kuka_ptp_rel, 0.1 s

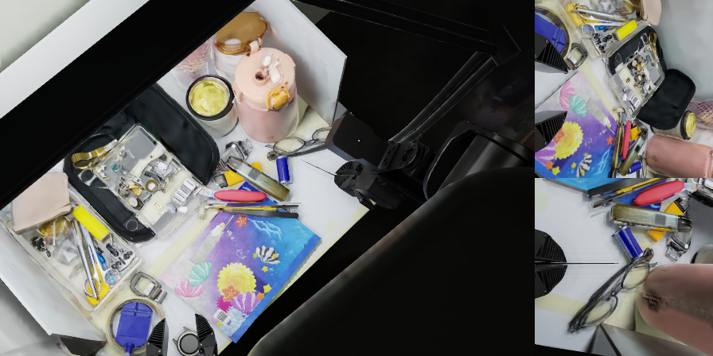R joints 32 -9 5 -115 16 51 23, 235 -226 35, 39 15 -91, 36 -93 0, 2. L joints 2 56 -72 -107 34 -6 30, 230 111 95, 65 -44 -62, -56 -83 0, 41. Camera 144 26 1007, 17 -16 -97, -68 -74 0

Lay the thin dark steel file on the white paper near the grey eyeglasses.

R: PTP_REL {A1 -0.51, A2 -1.63, A3 0.76, A4 1.33, A5 -2.46, A6 -0.79, A7 -1.88}
R: GRIP(0.0)
L: GRIP(42.0)
